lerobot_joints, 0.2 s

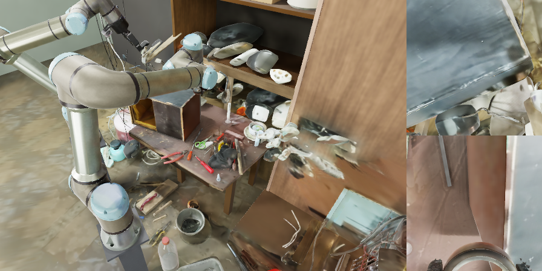R joints 108 -78 92 -125 -78 -7, 562 75 288, 25 31 -92, -49 86 16, 54. L joints 73 -126 112 -104 -82 -16, 377 370 437, 49 1 -87, -3 100 -1, 88. Camera 3 -892 947, 40 64 -65, 86 -52 1
{"right_j1.pos": 107.8, "right_j2.pos": -78.3, "right_j3.pos": 92.4, "right_j4.pos": -124.9, "right_j5.pos": -77.8, "right_j6.pos": -7.4, "right_grip.pos": 61, "left_j1.pos": 73.3, "left_j2.pos": -126.5, "left_j3.pos": 111.5, "left_j4.pos": -104.2, "left_j5.pos": -82.0, "left_j6.pos": -16.0, "left_grip.pos": 100}

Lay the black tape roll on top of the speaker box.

{"right_j1.pos": 108.0, "right_j2.pos": -78.2, "right_j3.pos": 92.5, "right_j4.pos": -124.9, "right_j5.pos": -77.7, "right_j6.pos": -7.8, "right_grip.pos": 15, "left_j1.pos": 73.3, "left_j2.pos": -126.5, "left_j3.pos": 111.5, "left_j4.pos": -104.2, "left_j5.pos": -82.0, "left_j6.pos": -16.0, "left_grip.pos": 100}
